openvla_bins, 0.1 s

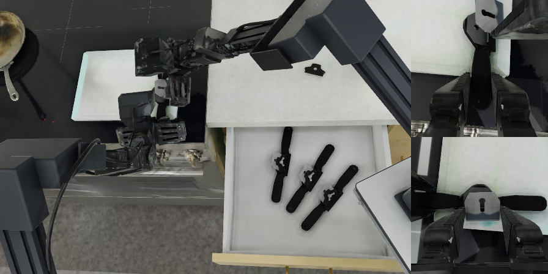R -96 -120 925, -47 21 86, -5 -98 21, 44. L -109 -43 929, 7 -44 89, 99 -9 -13, 25. Camera 850, -16 -35 -92

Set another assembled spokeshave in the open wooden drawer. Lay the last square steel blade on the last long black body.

128 128 128 128 128 128 156 128 128 128 128 128 128 48
